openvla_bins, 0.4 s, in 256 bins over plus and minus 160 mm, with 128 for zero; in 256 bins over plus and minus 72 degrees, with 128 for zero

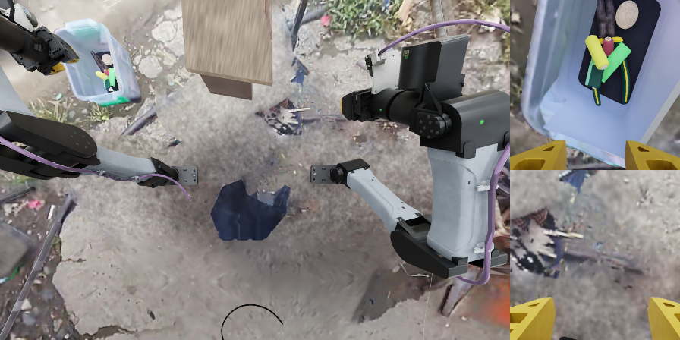R 256 -175 473, -10 -44 89, 97 -25 -2, 52. L -507 -290 516, -15 -19 97, 84 -54 2, 29. Camera 725, 0 4 -100

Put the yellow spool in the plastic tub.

128 128 128 128 128 128 145 130 132 125 128 128 128 80
